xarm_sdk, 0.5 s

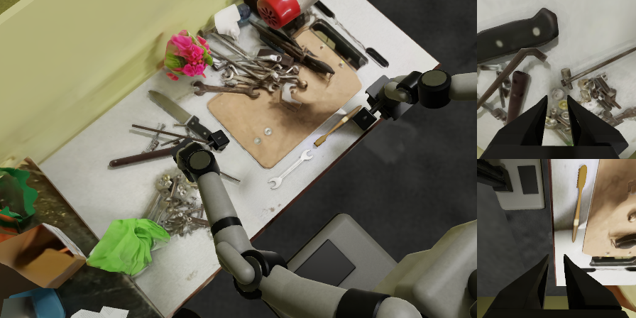R 332 -279 123, 0 0 -100, 100 -2 0, 24. L 565 166 21, 1 1 -100, -99 11 -1, 34. Camera 240 294 1238, 21 -19 -96, -67 -74 0
right.set_servo_cartesian([332.4, -279.5, 122.6, 179.8, 0.2, 89.0])
right.set_gripper_position(229)
left.set_servo_cartesian([564.7, 166.2, 21.0, -179.7, 0.3, -96.0])
left.set_gripper_position(322)

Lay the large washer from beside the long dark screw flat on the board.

right.set_servo_cartesian([332.2, -279.5, 122.4, 179.9, 0.2, 89.0])
right.set_gripper_position(235)
left.set_servo_cartesian([563.7, 164.4, 12.8, -179.7, 0.2, -96.0])
left.set_gripper_position(282)
